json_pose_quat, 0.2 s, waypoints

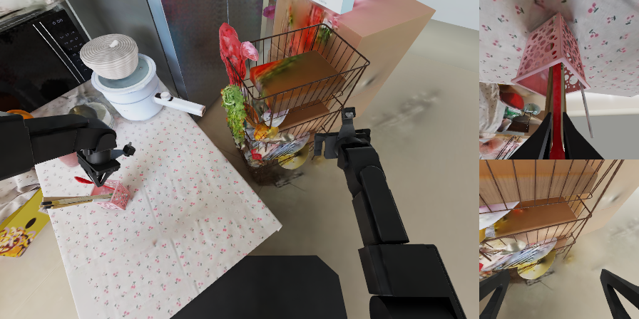R 606 -261 209, 83 -7 -56, 1 -99 14, 99. L 482 449 151, -44 34 -83, -62 -79 0, 12. Base. Camera 218 27 733, 50 0 -86, 0 -100 0
{"right": {"position": [0.606, -0.261, 0.209], "rotation": [0.060, 0.881, 0.036, 0.467], "gripper": 0.099}, "left": {"position": [0.482, 0.449, 0.151], "rotation": [0.094, -0.905, 0.312, 0.274], "gripper": 0.012}, "base": [0.000, 0.000, 0.000]}

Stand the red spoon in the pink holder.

{"left": {"position": [0.473, 0.447, 0.145], "rotation": [0.081, -0.906, 0.307, 0.279], "gripper": 0.022}}
